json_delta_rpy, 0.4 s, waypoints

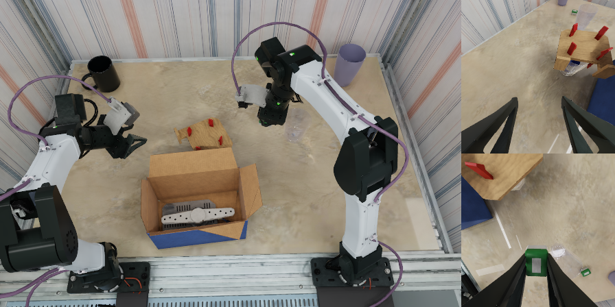R 368 -104 171, 11 18 -98, 96 -26 6, 26. L 343 245 156, 49 -59 -65, -77 -64 0, 60. Camera -169 -2 936, 50 0 -87, -2 -100 -1

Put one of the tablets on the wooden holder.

{"right": {"position": {"x": -27.5, "y": 163.0, "z": 24.2}, "rotation": {"roll": 5.0, "pitch": -0.2, "yaw": -7.9}, "grip": 0.17}, "left": {"position": {"x": -0.2, "y": -0.2, "z": -0.2}, "rotation": {"roll": 0.0, "pitch": 0.1, "yaw": 0.0}, "grip": 0.65}}
